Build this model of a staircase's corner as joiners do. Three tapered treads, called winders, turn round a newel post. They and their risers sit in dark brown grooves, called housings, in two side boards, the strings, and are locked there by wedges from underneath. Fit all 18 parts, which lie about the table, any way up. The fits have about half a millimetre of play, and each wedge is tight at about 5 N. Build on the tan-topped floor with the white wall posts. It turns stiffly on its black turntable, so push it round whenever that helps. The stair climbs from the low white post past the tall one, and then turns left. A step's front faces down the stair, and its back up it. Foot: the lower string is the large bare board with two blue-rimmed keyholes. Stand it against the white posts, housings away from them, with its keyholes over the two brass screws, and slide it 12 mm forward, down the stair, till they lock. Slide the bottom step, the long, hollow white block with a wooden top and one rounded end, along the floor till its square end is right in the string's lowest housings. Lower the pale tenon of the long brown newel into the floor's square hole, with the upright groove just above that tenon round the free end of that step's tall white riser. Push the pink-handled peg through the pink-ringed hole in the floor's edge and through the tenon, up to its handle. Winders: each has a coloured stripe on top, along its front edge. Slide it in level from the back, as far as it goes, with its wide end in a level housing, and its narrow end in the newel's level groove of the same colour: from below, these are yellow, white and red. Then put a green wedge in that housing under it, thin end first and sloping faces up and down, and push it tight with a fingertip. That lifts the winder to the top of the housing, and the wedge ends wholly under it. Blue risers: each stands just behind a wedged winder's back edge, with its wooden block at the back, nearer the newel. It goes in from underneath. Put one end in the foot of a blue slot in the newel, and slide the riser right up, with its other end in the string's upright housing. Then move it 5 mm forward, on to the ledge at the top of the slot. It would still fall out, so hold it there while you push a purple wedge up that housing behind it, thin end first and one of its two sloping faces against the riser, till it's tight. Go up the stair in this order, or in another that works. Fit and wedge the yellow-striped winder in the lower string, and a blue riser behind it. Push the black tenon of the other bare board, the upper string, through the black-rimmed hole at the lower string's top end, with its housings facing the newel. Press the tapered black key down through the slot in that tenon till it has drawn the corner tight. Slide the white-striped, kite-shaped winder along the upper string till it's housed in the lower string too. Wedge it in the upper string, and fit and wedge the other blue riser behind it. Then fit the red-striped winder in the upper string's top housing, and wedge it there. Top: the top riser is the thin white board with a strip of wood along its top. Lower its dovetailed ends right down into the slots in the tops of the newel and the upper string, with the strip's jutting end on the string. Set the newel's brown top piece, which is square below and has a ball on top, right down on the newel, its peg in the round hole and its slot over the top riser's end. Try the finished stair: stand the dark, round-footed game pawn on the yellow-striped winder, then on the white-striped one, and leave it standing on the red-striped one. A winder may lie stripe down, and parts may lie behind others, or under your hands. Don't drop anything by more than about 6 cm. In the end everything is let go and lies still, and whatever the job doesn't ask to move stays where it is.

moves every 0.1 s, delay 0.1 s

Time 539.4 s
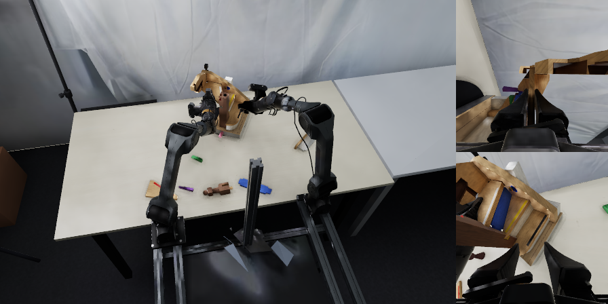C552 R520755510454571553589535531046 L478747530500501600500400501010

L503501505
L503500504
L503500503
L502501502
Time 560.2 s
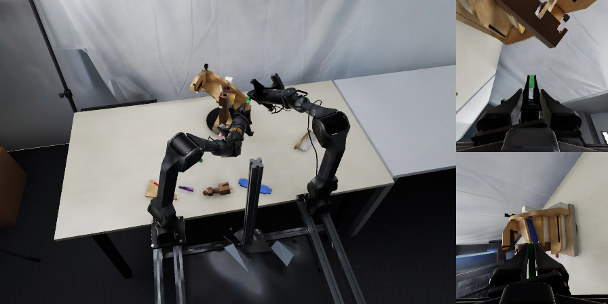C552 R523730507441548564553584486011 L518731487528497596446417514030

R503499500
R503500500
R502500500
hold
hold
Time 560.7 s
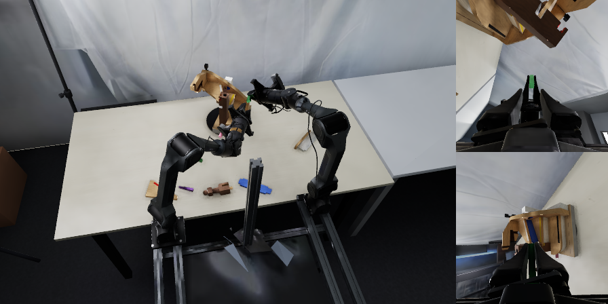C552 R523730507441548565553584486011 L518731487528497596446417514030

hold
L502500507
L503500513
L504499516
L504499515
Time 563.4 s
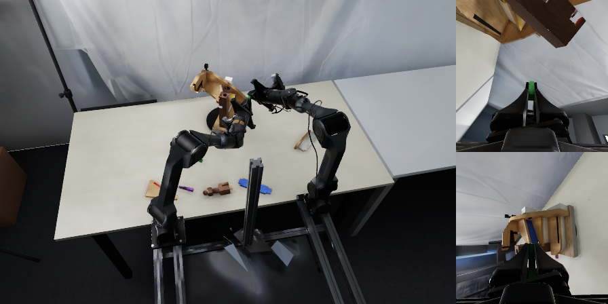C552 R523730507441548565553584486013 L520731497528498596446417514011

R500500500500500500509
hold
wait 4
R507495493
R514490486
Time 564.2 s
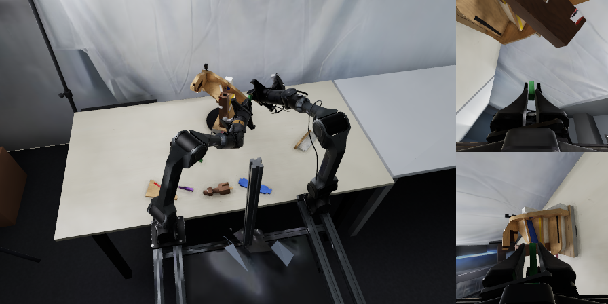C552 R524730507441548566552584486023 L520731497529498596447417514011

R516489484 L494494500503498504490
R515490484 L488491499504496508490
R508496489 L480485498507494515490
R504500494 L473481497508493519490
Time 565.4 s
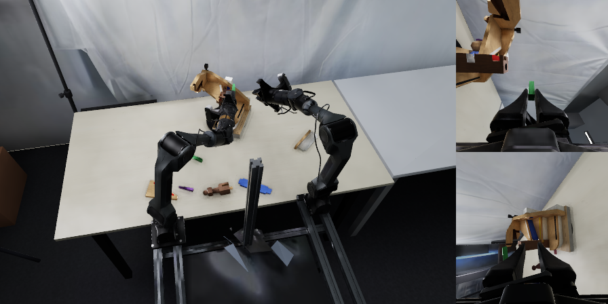C552 R528725502442547567552584486023 L502718495516492598498400492011

R501501499 L469487492505490523490
L469487491504490523490
L466493492502492520490
L463499493500495517490
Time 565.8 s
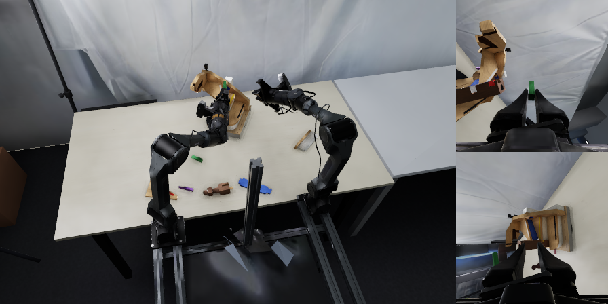C552 R529726502442547566552584486023 L492712493508489599527405487011

L461512494496499509490
L465523494493503504490
L469529494490506500490
L471532491488506497490
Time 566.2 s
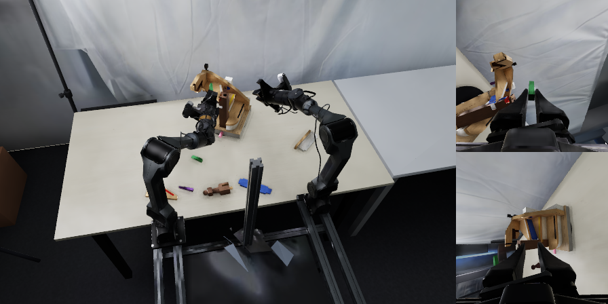C552 R529726502442548566552584486023 L478717491508495600535406492011

L472533488487505496490
L473534487487504496490
L482525490490503497490
L483525487490502497490
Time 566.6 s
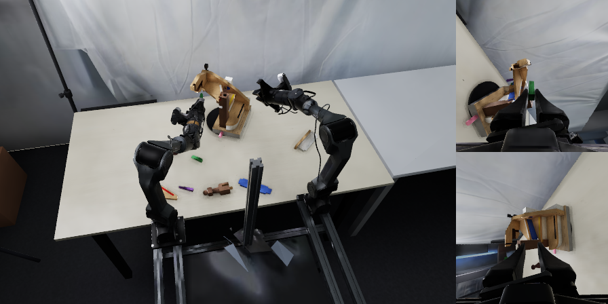C552 R529726502442548566552584486023 L468726488511508599530405504011

L481528484489501497490
L476533481487500497490
L482526486490500497490
L483526486490500499490
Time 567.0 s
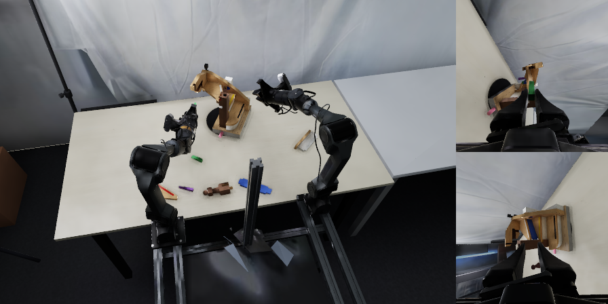C552 R529726502442548566552584486023 L461734484511518598527405515011

L480529484489500500490
L484525486491500500490
L492517497495502506490
L498508508500505513490
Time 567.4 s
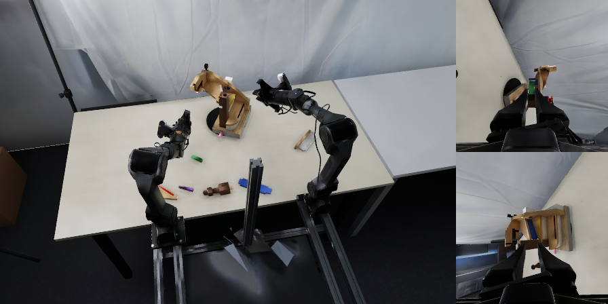C552 R529726502442548566552584486023 L456741481511526596528407522011

L501504517504507519490
L503501524506507521490
R498492500500500500508 L505498526508508522490
R497484500500499501508 L505497526509508522490
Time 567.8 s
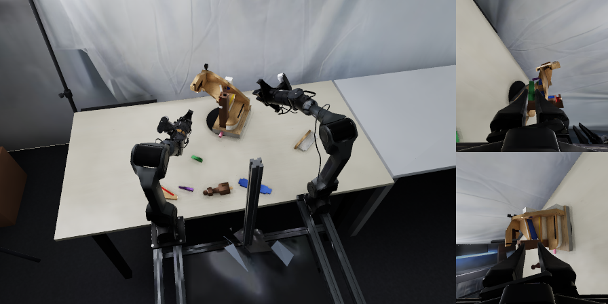C552 R529726502442548566553584486027 L456742487513525596549414516011

R496470499 L505498524509507522490
R497460499 L505499522509507520490
R499464499 L504499517507506516490
R491470500500502503500 L504500518508506516490
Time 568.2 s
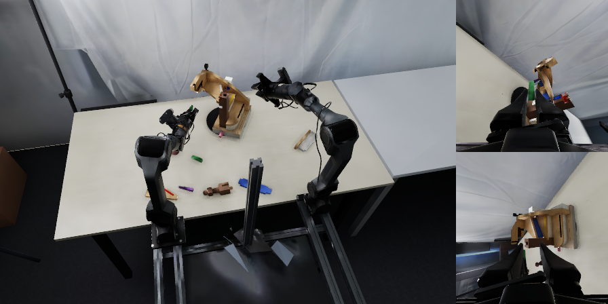C552 R527715501440547565552584486030 L457742495516521596568427504011

R481475501499503506500 L504500521508506519490
R469485500499504509500 L505501520509506519490
R460495500499504512500 L504502518508506517490
R456504501498504513500 L504502516508505515490
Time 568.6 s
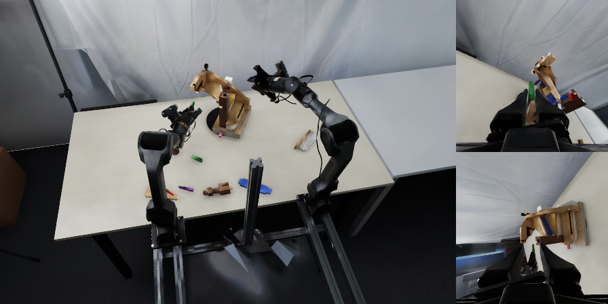C552 R519709500438543566545588484030 L459744501519517597581442494011

R456508499497505513500 L504502515507505515490
R457511497496506514500 L504502514507505515490
R458512495496506514500 L504503514507505515490
R472510497498505509500 L503502510506503510490
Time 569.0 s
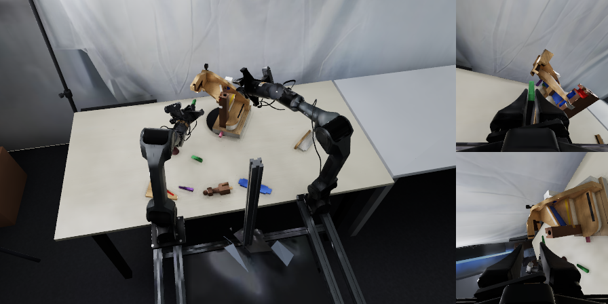C552 R504711498435536567531593480030 L460745506522514597589457486011

R474513494496506509500 L503502510506503510490
R472516491495507510500 L503503511506504511490
R466520487494508511500 L503504513507504513490
R476516491496506507500 L503503508506503509490
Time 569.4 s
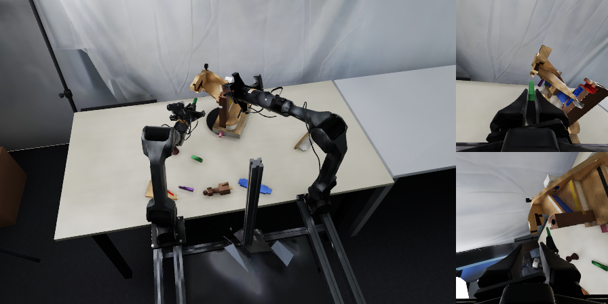C552 R496714495435532569521595476030 L460747509524512596593468481011

R480519489496508505500 L503503508506503509490
R481523486495509505500 L503504509507504510490
R477528482494510505500 L503505512507504513490
R484523487495508503500 L503503508506503509490
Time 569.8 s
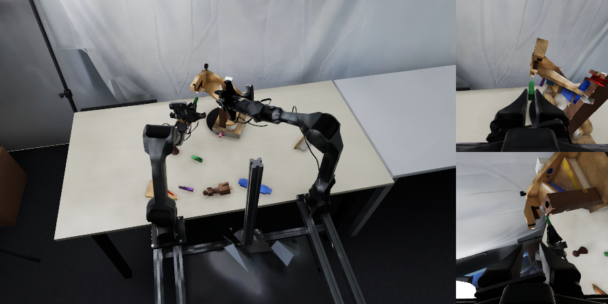C552 R487718490437530572511595470030 L461749512527509596595480476011

R487524484496508503500 L504503508505503508490
R489526481496510504500 L504503510506503508490
R486531475496511504500 L504504513507504510490
R490525482496508503500 L503502509505503507490
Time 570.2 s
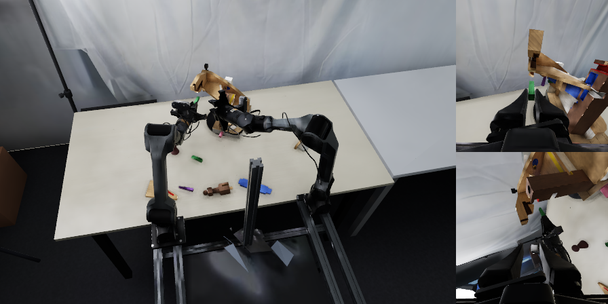C552 R481726481442530576503593465030 L462751516530507595595494471011

R491529488497508502500 L504500511503502504490
R490534493498509501500 L506498514502501502490
R491532495499507501500 L505498513
R489532505500505500500 L503502507
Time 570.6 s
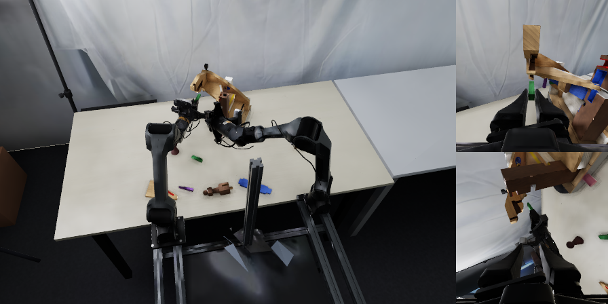C552 R477736477447532579499592461030 L462750520531504595595499469011

R489528514501503501500 L503504502
R488527517 L503504501
R490522517 L503504500
R493518514 L503503500
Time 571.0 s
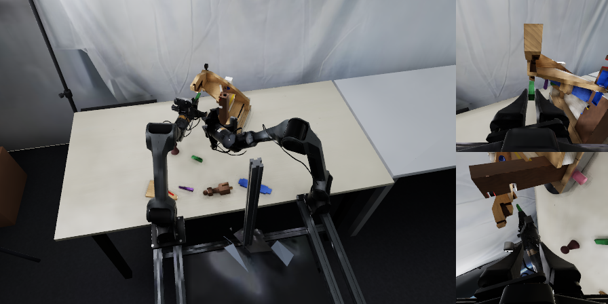C552 R474745480448533579498592460030 L462750521531504595595499469011

R495514512 L503503500
R496511510 L503503500
R496509509 L503503500
R497508508 L503503500
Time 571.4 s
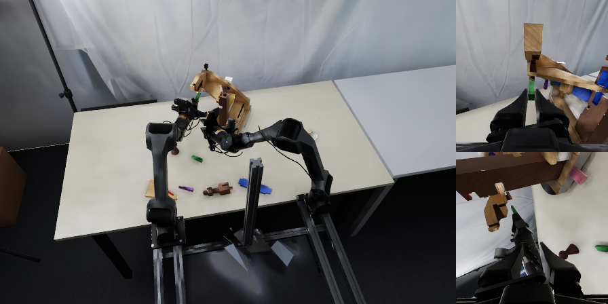C552 R472750483448533579497592460030 L462750521531505595595499469011

R498507507 L503503500
R498507507 L502501500
R498507508
R498505507
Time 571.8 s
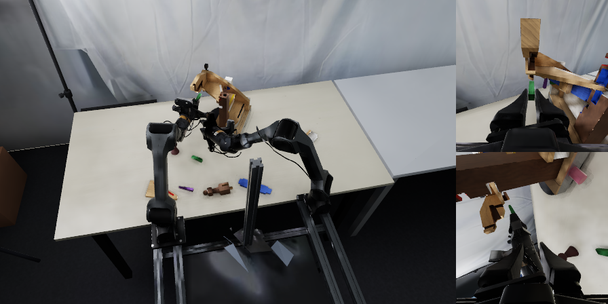C552 R471753485448533579497592460030 L463751521531505595595499469011

R499502505
R500500504
R500500503
R500500503
R500500503
R500500503
R500499503
R500500503
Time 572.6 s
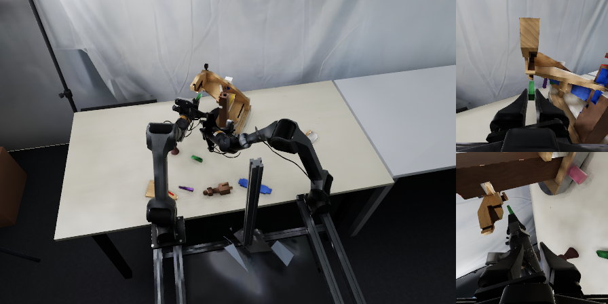C552 R471754485448533579497592460030 L463751521531505595595499469011

R500500502
R500500502
hold
hold
hold
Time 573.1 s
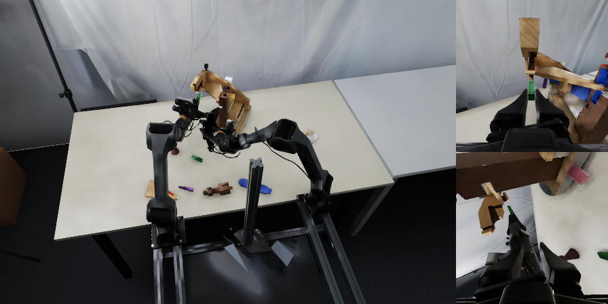C552 R471754486449532580497592461030 L463751521531505595595499469011

hold
hold
hold
hold
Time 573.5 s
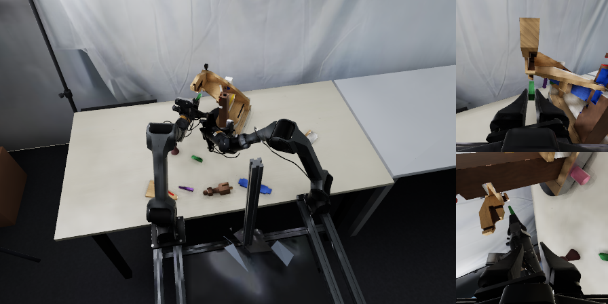C552 R471754486449531580497592462030 L463751521531505595595499469011

L502499504
L505498509
L506498512
L505500512
L503501511
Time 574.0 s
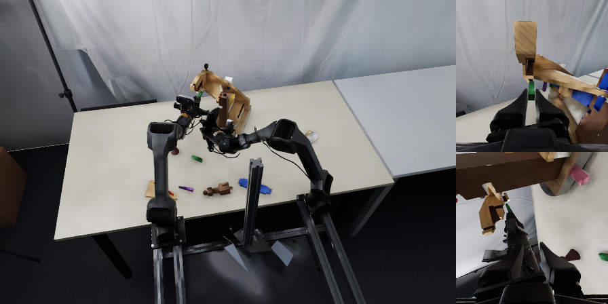C552 R471754486449531580497592462030 L465749524531505595595500469011

L502502510
L502502509
L502502508
L503501508
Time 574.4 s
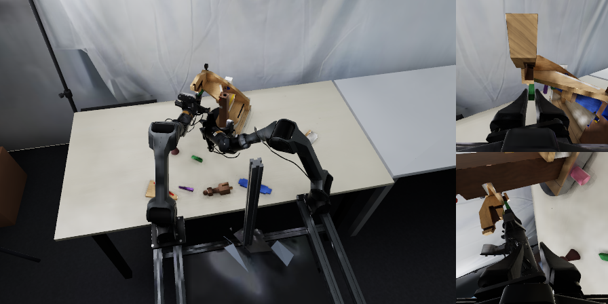C552 R471754486449531580497592462030 L466749527531505595595501469011

L502501506499500498490
L501501504
L500502502
L500502501
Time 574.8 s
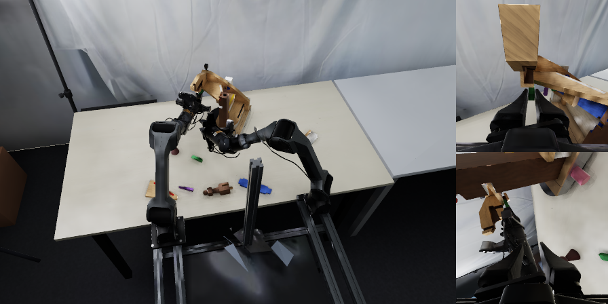C552 R471754486449531580497592462030 L467749529531505595595500469011

L500502500
hold
L500502500
L500502500
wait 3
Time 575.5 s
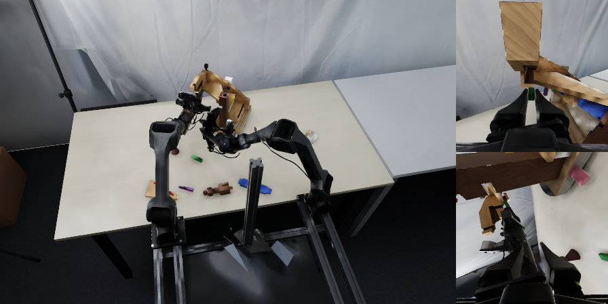C552 R471754486449531580497592462030 L467749529531505595595499469011

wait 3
L501500502
L501499503
L502498505
L502498507
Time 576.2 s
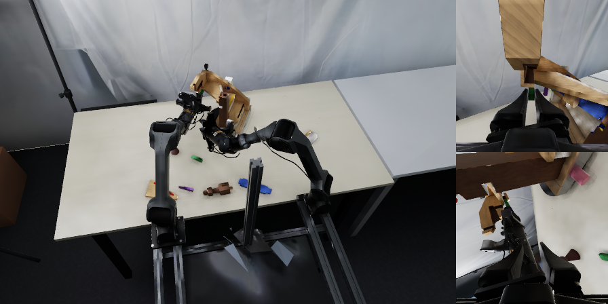C552 R471754486449531580497592462030 L467749530531505595595499469011

L502499508
L501499508
L501499508
L500498508
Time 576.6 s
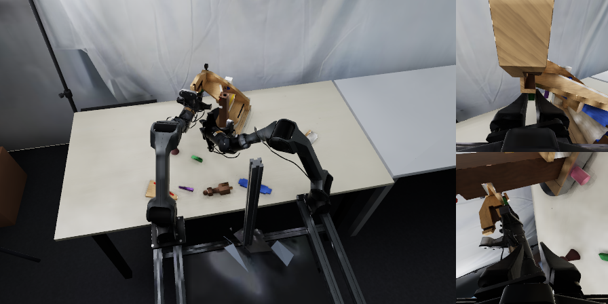C552 R471754486449531580497592462030 L467749533531505595595498469011

L500498506
L500498504
L500498504
L500498502
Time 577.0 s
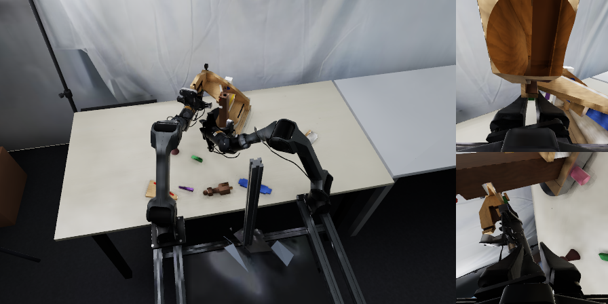C552 R471754486449531580497592462030 L467749534531506595595498469011

L500499501
hold
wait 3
L500499500500500500514
L500500500500500500509
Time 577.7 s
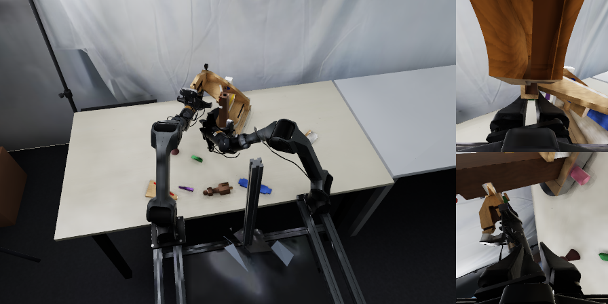C552 R471754486449531580497592462030 L468749535531506595595498469014

L500500500500500500505
L500501499
hold
hold
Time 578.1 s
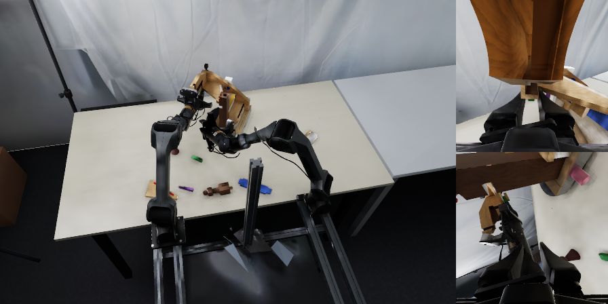C552 R471754486449531580497592462030 L468749535531506595595498469020

L499501497
L498501494
L497501491
L497499489
L496496489
L496494489
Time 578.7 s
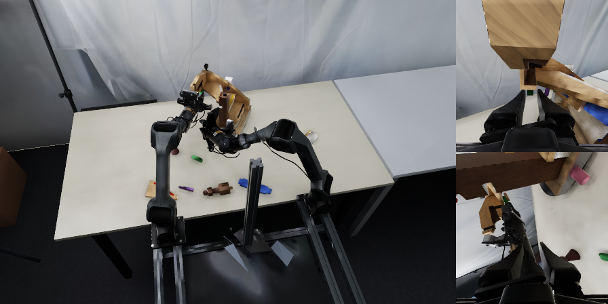C552 R471754486449531580497592462030 L468751532531507595595497469020

L496495489
L495495490
L495496493
L496496496
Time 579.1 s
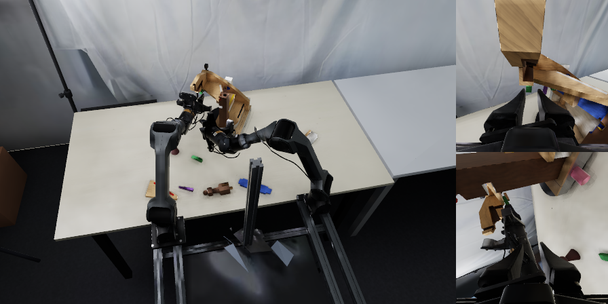C552 R471754486449531580497592462030 L467750529532507595595497468020

L497496497
L497496497
L497496497
L497496498
L497496498
L497496498
L497496498
L497496498
L497496498
L498498499
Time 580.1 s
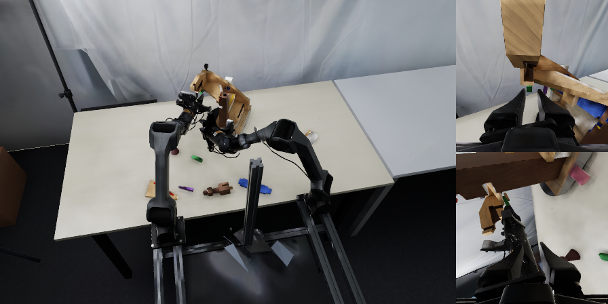C552 R471754486449531580497592462030 L467749529532506595595497468020

hold
hold
hold
L500501501503498499481
L500502503506496499481
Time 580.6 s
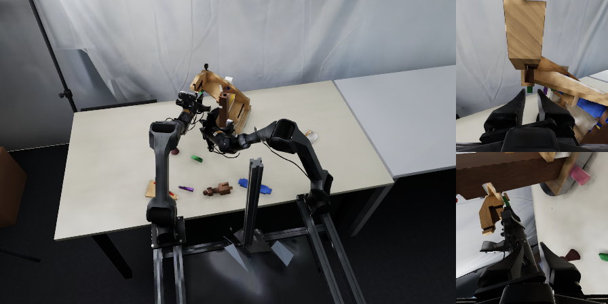C552 R471754486449531580497592462030 L466749529531505595595498469006

L500505505509493500495
L501511506509491500500
L502511506508492500500
L502508506508493500500
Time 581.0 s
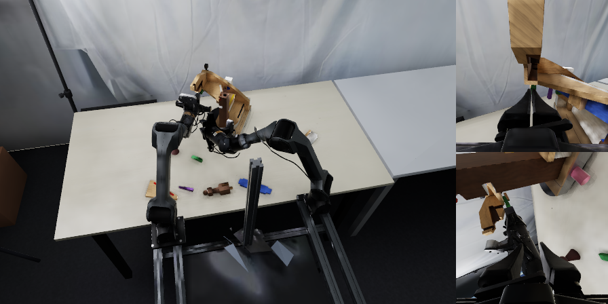C552 R471754486449531580497592462030 L465750530524496597597500476000

L501504506509493500500
L502502505507495500500
L503501503504497500500
L503501502
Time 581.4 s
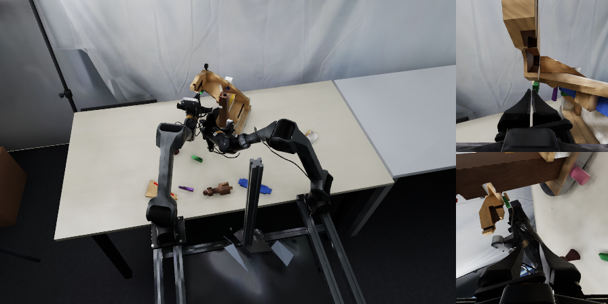C552 R471754486449531580497592462030 L465752531516488598599503484000

L504500502
L504501502
L504501502
L504502502
L504502502
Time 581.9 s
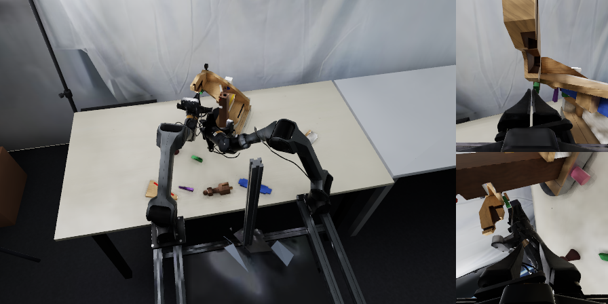C552 R471754486449531580497592462030 L465751532516487598599502484000

L504502501
L503502501
L503502501
L503502501
L503502501
L503502501
L502501500
hold
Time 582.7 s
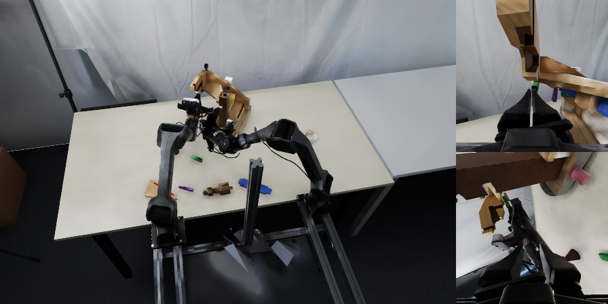C552 R471754486449531580497592462030 L466752532516488598599502484000

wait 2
L502500502
L503499505
L505499508
L505500509499501501500
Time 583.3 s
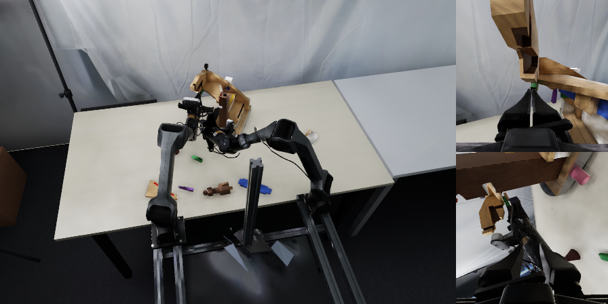C552 R471754486449531580497592462030 L466751533516486598599502484000

L505502510
L504503510
L505503510
L507503510
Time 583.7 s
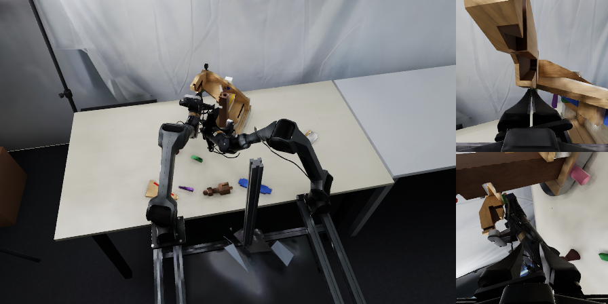C552 R471754486449531580497592462030 L467750536516485598599502484000

L508502508
L508502505498501501500
L508502504498502501500
L509502503498502501500
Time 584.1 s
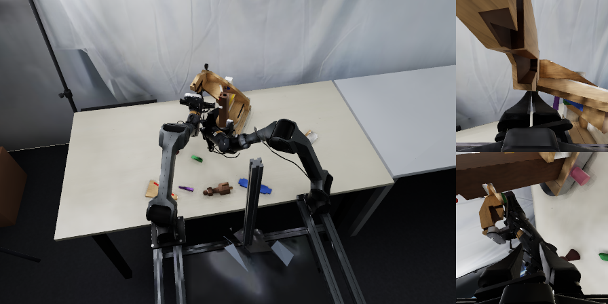C552 R471754486449531580497592462030 L467750538516485598599502485000

L507503501498502501500
L504503499
L501504493
L498505488497501501500
L496504486
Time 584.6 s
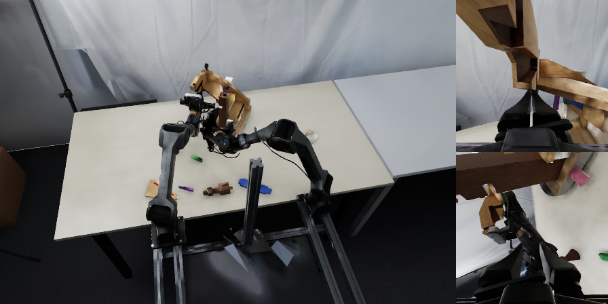C552 R471754486449531580497592462030 L467751536516487598599503484000

L496500488
L496497489501501500525
L497497490501501500525
L496497490500501500516
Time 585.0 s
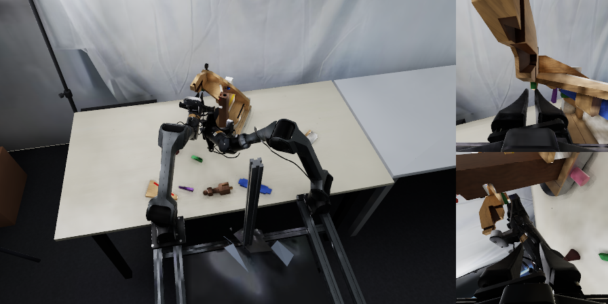C552 R471754486449531580497592462030 L467752533516488598599503484016

L496498490
L496497490
L497497492
L497497495
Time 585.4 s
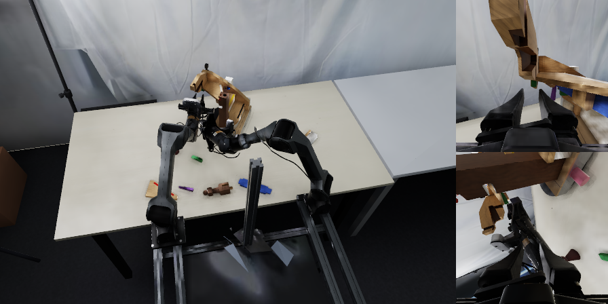C552 R471754486449531580497592462030 L466752531516488598599503484025

L498497497
L498498497
L499498498
L499498498
L499498498
L499498498
L499498498
L499498498
L499498498
